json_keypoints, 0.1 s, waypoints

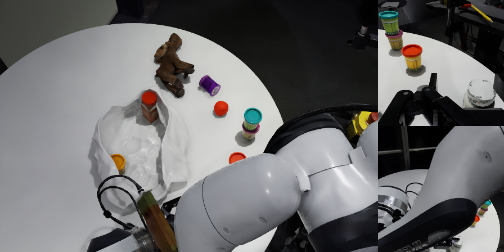R 433 185 110, -57 -75 -33, -80 60 0, 70. Camera 391 425 972, 18 -46 -87, -93 -37 0
{"arm": {"points": [501.6, 274.9, 148.8, 469.1, 157.2, 109.7, 397.0, 211.9, 109.7]}}

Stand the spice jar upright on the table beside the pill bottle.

{"arm": {"points": [532.0, 237.1, 177.1, 505.5, 122.8, 128.0, 435.1, 168.5, 131.5]}}
